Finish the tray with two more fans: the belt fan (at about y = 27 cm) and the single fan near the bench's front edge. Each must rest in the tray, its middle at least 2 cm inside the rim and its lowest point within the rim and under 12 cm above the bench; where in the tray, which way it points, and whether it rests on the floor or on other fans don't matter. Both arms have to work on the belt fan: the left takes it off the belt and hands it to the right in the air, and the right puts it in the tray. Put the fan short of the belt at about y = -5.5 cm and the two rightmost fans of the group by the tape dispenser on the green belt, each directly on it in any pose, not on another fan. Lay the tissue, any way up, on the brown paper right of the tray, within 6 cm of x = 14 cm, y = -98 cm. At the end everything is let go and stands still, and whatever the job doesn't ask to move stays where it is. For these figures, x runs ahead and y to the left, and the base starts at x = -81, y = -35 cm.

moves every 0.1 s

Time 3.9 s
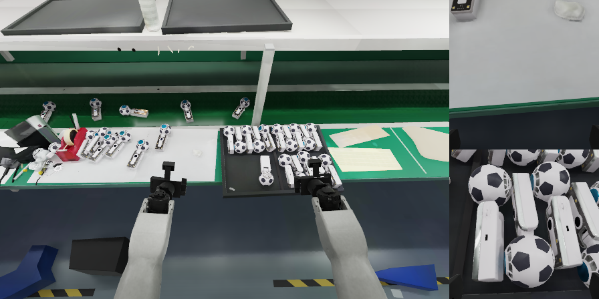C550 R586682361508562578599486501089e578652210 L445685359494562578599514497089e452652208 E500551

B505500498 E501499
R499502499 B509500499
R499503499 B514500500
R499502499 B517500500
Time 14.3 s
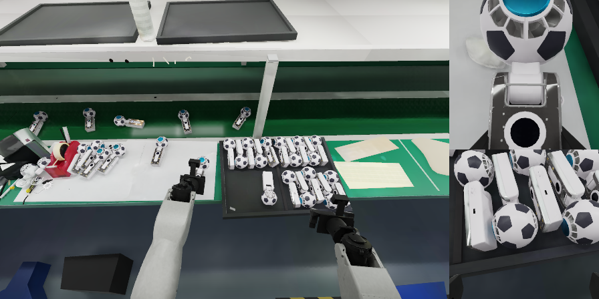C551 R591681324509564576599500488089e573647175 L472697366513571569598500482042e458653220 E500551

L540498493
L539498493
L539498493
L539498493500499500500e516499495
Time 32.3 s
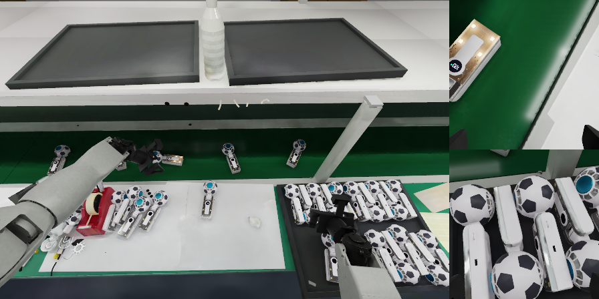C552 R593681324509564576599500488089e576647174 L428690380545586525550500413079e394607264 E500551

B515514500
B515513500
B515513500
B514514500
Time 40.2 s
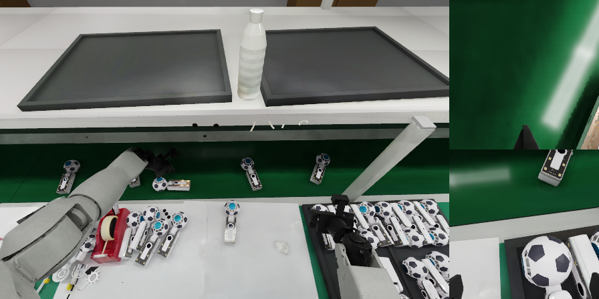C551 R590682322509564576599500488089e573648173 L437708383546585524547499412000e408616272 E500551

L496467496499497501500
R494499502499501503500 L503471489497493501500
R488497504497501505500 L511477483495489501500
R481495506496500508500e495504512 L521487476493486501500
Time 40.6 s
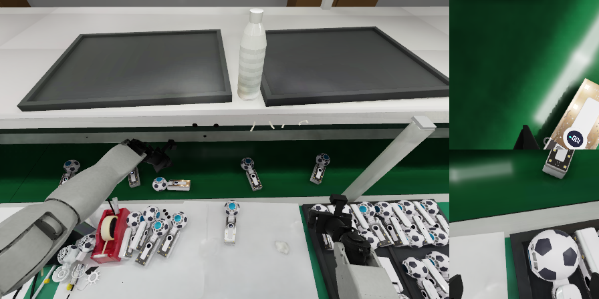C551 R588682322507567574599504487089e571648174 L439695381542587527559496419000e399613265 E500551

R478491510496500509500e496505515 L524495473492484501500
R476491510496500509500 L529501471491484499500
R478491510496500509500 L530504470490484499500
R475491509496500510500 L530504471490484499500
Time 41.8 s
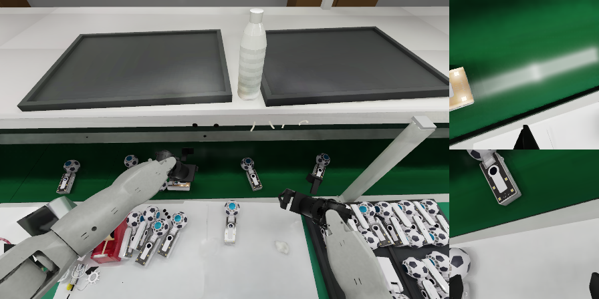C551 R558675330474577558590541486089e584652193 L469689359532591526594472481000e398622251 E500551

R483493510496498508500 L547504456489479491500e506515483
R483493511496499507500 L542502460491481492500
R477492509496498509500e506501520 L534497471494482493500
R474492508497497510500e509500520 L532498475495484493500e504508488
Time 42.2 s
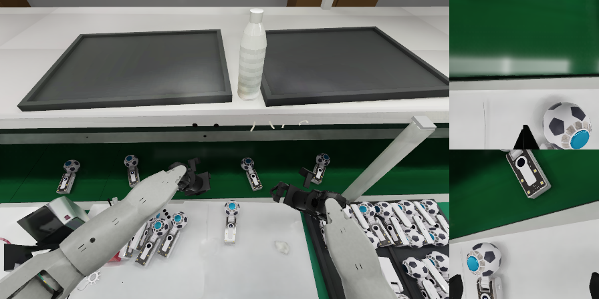C551 R549672333462576552585551486089e586652200 L484688346535590526592461511000e401628245 E500551

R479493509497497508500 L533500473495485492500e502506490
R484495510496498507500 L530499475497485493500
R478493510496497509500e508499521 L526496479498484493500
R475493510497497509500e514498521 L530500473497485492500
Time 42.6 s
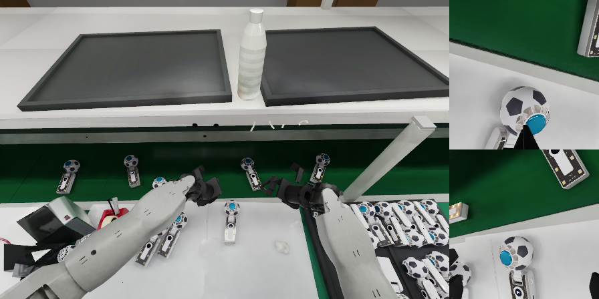C551 R539670336450573546578561487089e587652207 L494686339538587532582453532000e403631240 E500551

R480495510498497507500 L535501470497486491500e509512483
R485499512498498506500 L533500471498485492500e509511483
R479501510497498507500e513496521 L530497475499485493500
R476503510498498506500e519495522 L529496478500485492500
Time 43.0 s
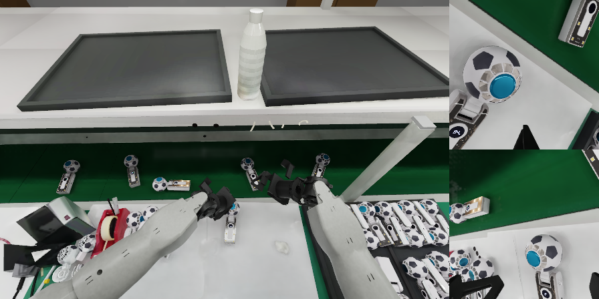C551 R529669339441569542572569487089e590652214 L506684330539583540567445550000e407636233 E500551

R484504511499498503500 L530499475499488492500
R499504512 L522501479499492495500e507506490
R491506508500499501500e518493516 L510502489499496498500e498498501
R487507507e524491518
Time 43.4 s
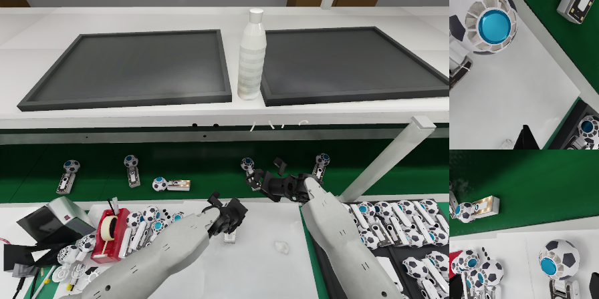C551 R523672342438568540570571488089e594650220 L515685322541581541558442557000e410639229 E500551

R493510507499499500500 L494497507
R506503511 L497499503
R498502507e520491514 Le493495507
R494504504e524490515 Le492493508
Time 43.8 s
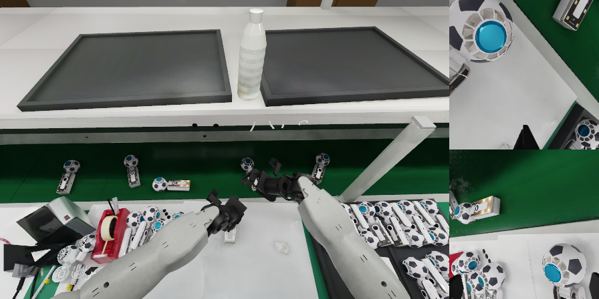C551 R521674343438568539569571487089e600648224 L514685323541581542558442557000e409638230 E500551

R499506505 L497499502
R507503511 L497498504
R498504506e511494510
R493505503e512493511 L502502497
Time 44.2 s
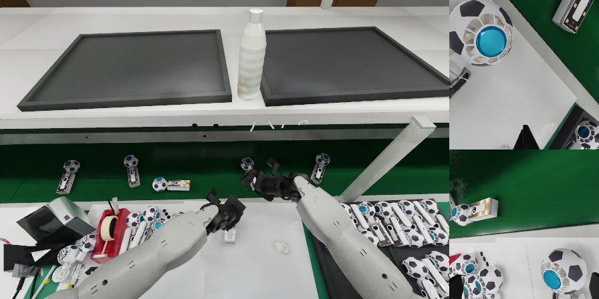C551 R519676345438568539570571487089e604646228 L513684324540581543558441557000e408637232 E500551

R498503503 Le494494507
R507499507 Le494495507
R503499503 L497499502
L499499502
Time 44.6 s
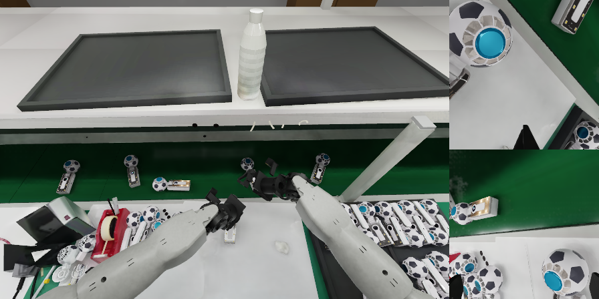C551 R520677346438568539570570487089e606645230 L513684324540581543558441557000e407636233 E500551

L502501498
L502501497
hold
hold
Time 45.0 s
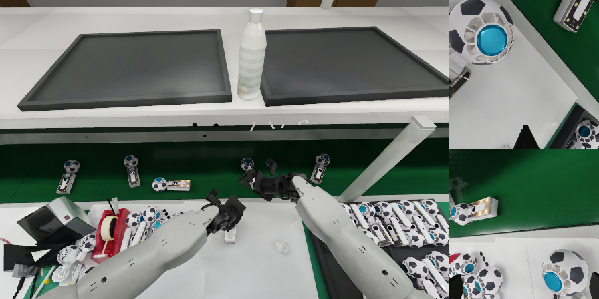C551 R520677346439568539570570487089e606645230 L513685323540581543558441557000e406636233 E500551

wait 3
L489501504500506502540
L479502508500511505540
L466502514500513507540
L462502518501515508540
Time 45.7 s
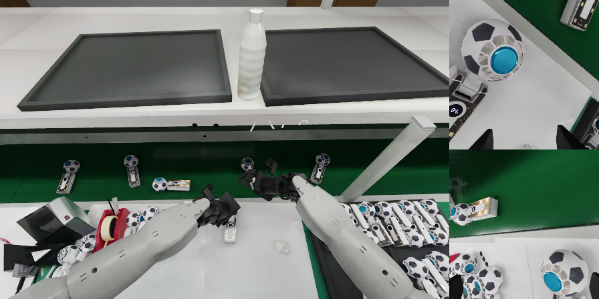C551 R520677346439568540570570487089e606645230 L506685326542584536569445547051e401631237 E500551

L462502516501516508540
L462503516501516508532
L463502515502516508515
L463502516503516508505
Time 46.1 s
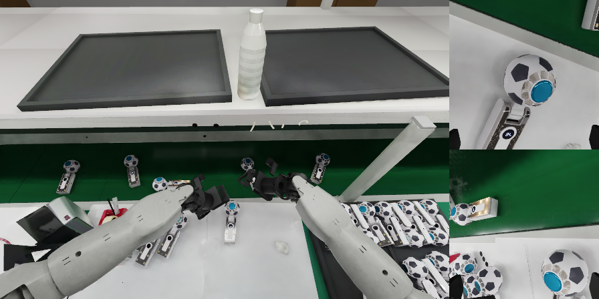C551 R520677346439568540570570487089e606645230 L492687331541587528584452528089e393623242 E500551

L462502516503516508500
L462502516503516508500
L462502516504517507500
L462502516504517507500
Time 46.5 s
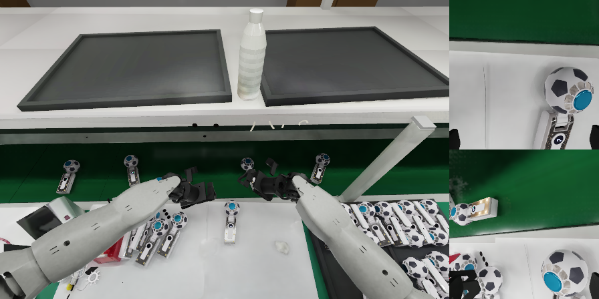C551 R520677346439568540570570487089e606645230 L479688337539589522591460503089e387616246 E500551

L461503515505516507500
L462502515505516507500
L462502514505517507500
L462502515505517506500e486475511
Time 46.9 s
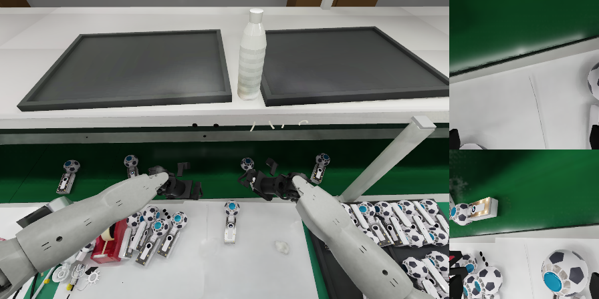C551 R520677346439568540570570487089e606645230 L465689342537591520592468478089e383609248 E500551

L461501516506516505500e486472512
L459499519507517505500
L456497523508517506500
L460498520508516505500
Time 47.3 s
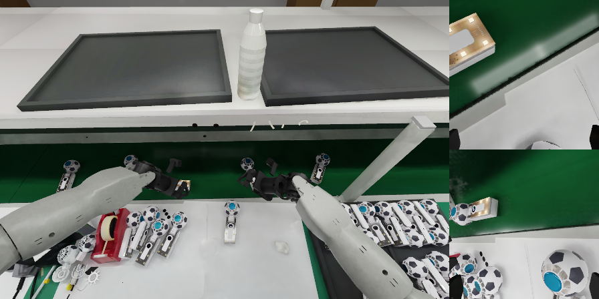C551 R520677346439568540570570487089e606645230 L451690347537591519584476452089e378600252 E500551

L463500517508516504500
L463500517508516503500e493478509
L461499519508517503500e494480510
L461495522509518502500
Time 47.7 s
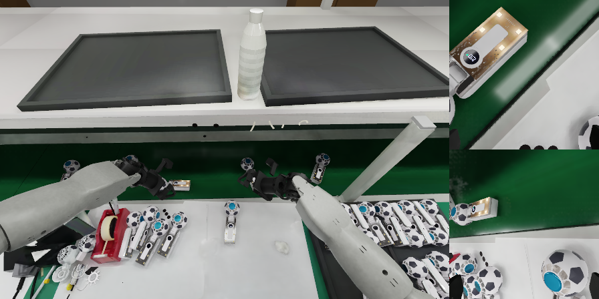C551 R520677346439568540570570487089e606645230 L438693352539590518569484430089e376593255 E500551

L461495523510517501500
L463498519508516500500
L477501510504509501500
L480502509504508501500
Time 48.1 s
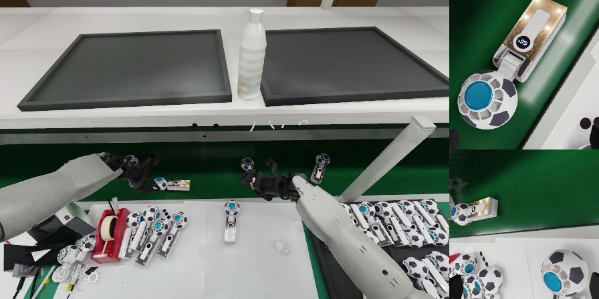C551 R520677346439568540570570487089e606645230 L425692358543588519555491417089e375590257 E500551

L484501508505511499500
L480502511505511500500
L488501508503506500500
L492501507502505500500
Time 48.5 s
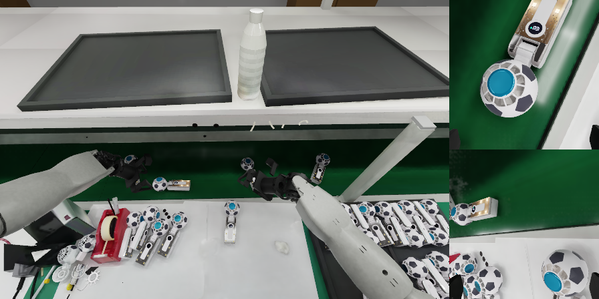C551 R520677346439568540570570487089e606645230 L418692360546587518544496410089e376589258 E500551

L495501505502506499500
L492502505503505500500
L493501504502504500500
L494501503501504500500
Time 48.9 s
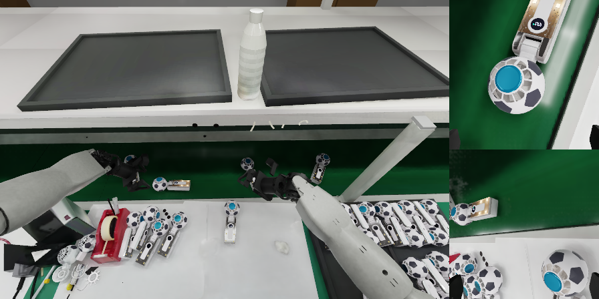C551 R520677346439568540570570487089e606645230 L415692362548586517537498407089e377590259 E500551

L495501504502504500500
L496501505502504500500
L495502503501504500500
L498501502
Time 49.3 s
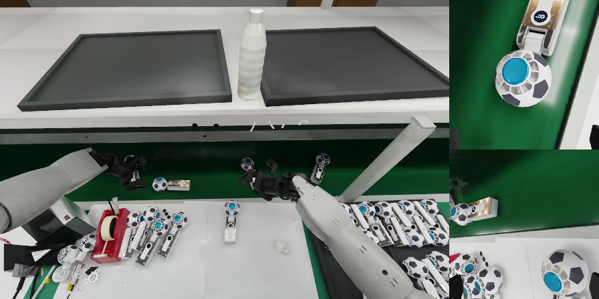C551 R520677346439568540570570487089e606645230 L412693363549586517533500406089e378590260 E500551

L501500502
L502501501
L502501501
L502501501
L502501500
L502501500
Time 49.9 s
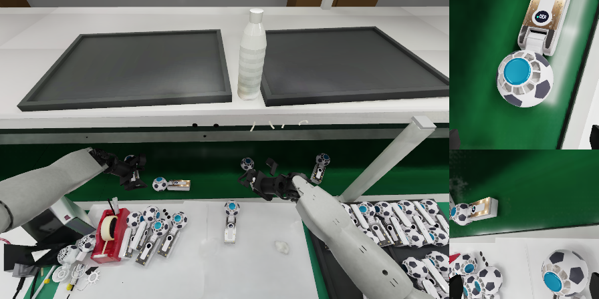C551 R520677346439568540570570487089e606645230 L412693363549586517532500405089e378590261 E500551

hold
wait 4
L504508502
L509516503499499499500
L515524504498499499500
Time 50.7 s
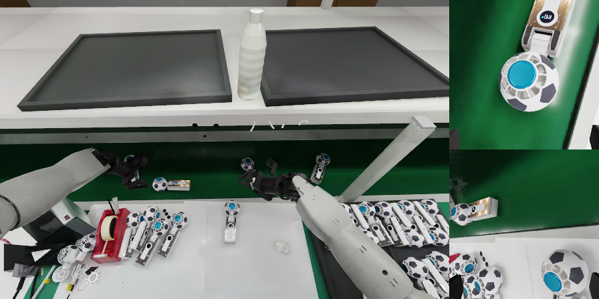C551 R520677346439568540570570487089e606645230 L414696365549586516533499406089e381593263 E500551

L519530504497499499500
L519529504
L517524503
L513519502
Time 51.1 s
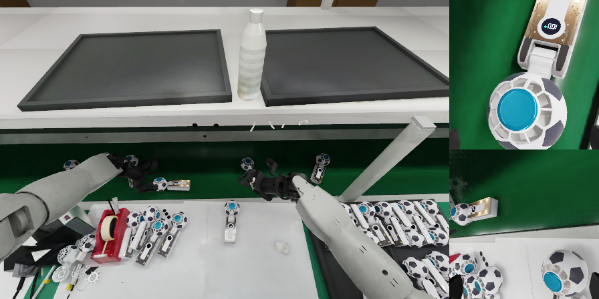C551 R520677346439568540570570487089e606645230 L420706366549586515533497406089e388599267 E500551

L507511500
L505509500
L505509501
L503510501
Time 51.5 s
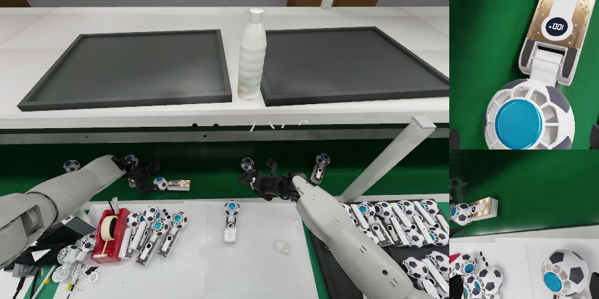C551 R520677346439568540570570487089e606645230 L422709367549586515534497406089e391601269 E500551

L507509500
L507508500
L504508500
L503508500
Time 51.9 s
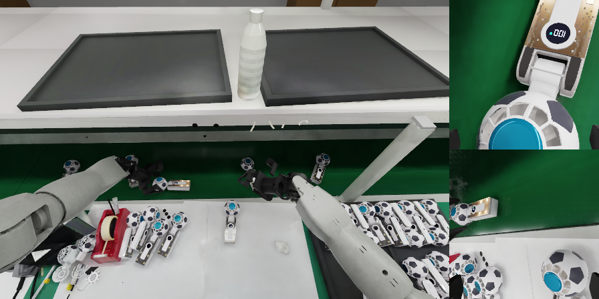C551 R520677346439568540570570487089e606645230 L424712367549586515533497406089e393603270 E500551

L503506500
L503504500
L502502500
hold
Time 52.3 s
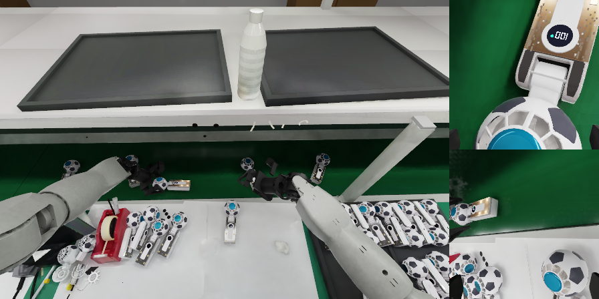C551 R520677346439568540570570487089e606645230 L424713368549586515533497406089e394604271 E500551

hold
hold
L499501498499499499460
L499500498499499499460
L499501499500500500460
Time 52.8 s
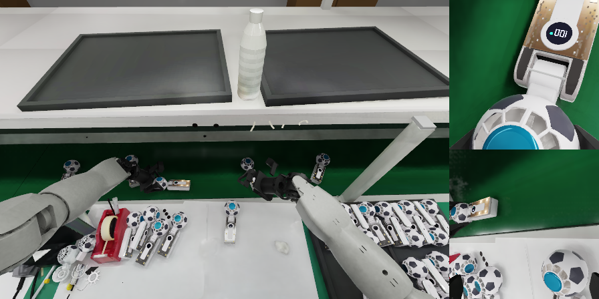C551 R520677346439568540570570487089e606645230 L424714367550586515534497406064e394604270 E500551

L500500499500500500460
L500500499500500500460
L500500499500500500460
L501489499
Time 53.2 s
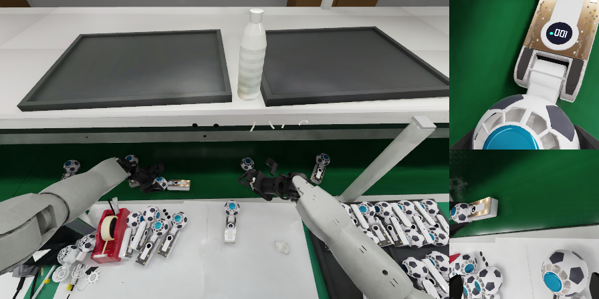C551 R520677346439568540570570487089e606645230 L425713367550586515534497406064e394603270 E500551

L501478499
L500467500499499500490
L498459504500497500490
L507460502500493500490
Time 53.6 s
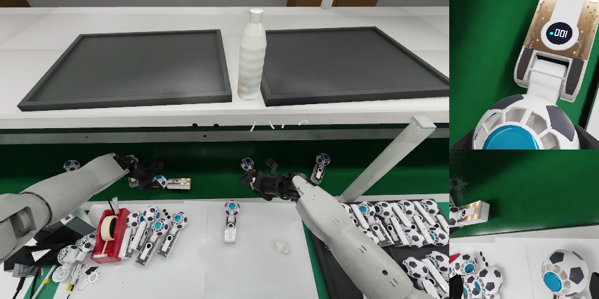C551 R520677346439568540570570487089e606645230 L426703365549586514537495407064e387598267 E500551

L517465497498489499490
L525478489496487499490
L529486486495486499490
L532492484495486499490e494507484
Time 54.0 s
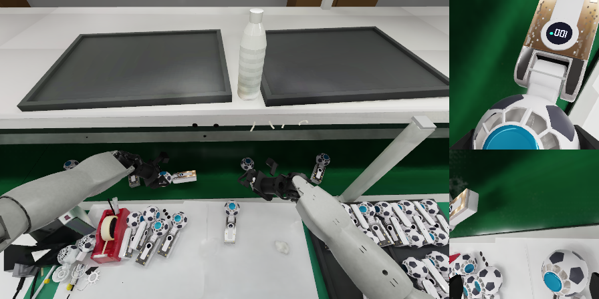C551 R520677346439568540570570487089e606645230 L436695363546587520554490417064e381595261 E500551

L533496481494486498490e496511484
L533498480494485498490
L531499478493485498490
L531496481494485497490
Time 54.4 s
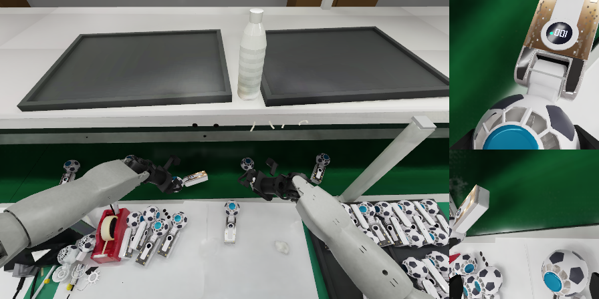C551 R520677346439568540570570487089e606645230 L449694356543587522571482432064e380599256 E500551

L532495483495486497490
L533496482495486497490
L534496482495486497490
L538498479495486496490
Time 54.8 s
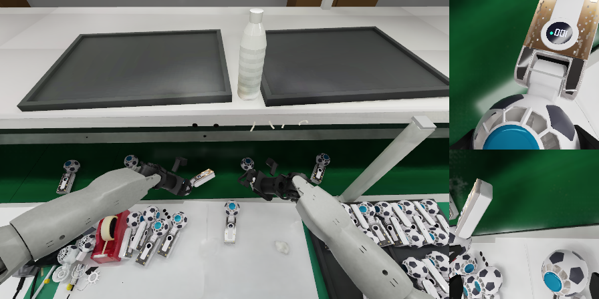C551 R520677346439568540570570487089e606645230 L460691351540588527584477451064e381605252 E500551

L539497479495486495490
L538496480495486495490
L537496482496486495490e508513494
L537495483497486494490e508512495
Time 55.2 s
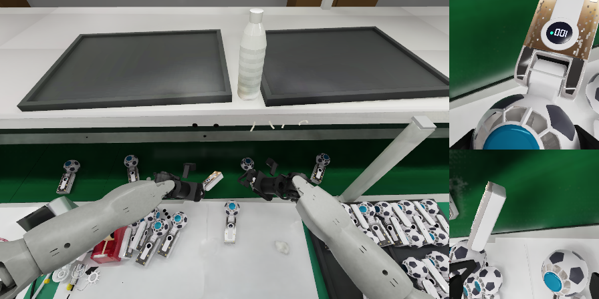C551 R520677346439568540570570487089e606645230 L473691343538587530591469473064e385612248 E500551

L537493484498487494490
L537491487498486494490
L538494484497486494490
L539495482498486494490
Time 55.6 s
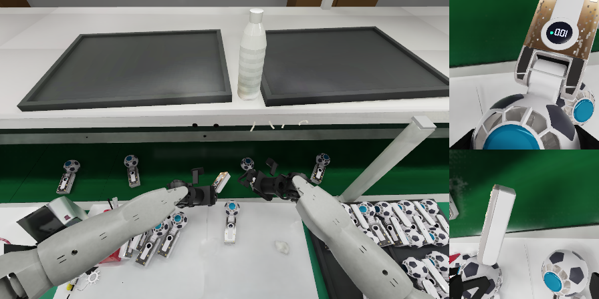C551 R520677346439568540570570487089e606645230 L486689337537586535593463494064e389618245 E500551

L538494483499486494490
L538493484498486494490
L538493484498486493490
L536492486500487493490
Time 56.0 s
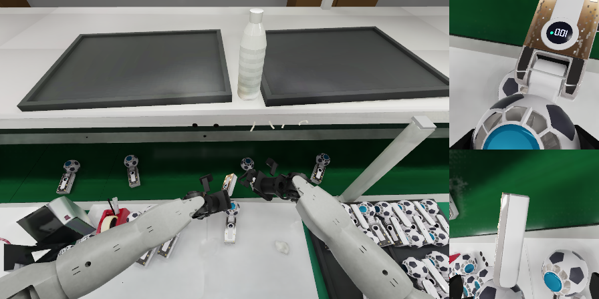C551 R520677346439568540570570487089e606645230 L499687331535584541589456514064e396626242 E500551

L531494487500489495490
L524495489499492496490
L515495496500496497490
L511494499501496497490
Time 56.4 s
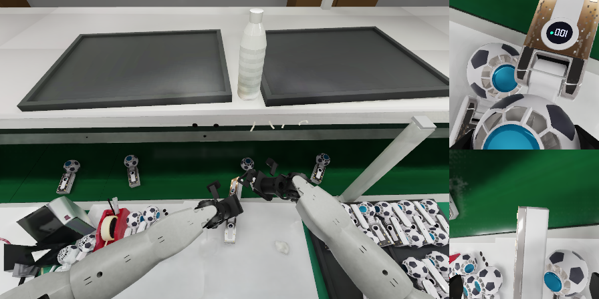C551 R520677346439568540570570487089e606645230 L507687327534583544585453524064e401631239 E500551

L510494499501495498490
L512494498501495498490e504501505
L513495496501497498490e502499507
L509494499501498498490
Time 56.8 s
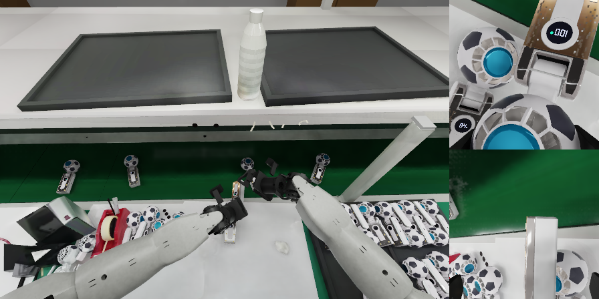C551 R520677346439568540570570487089e606645230 L510687324533583545582451529064e403632239 E500551

L506491505502497498490
L508492503501497499490
L510494499501497499490
L508495500e500497507
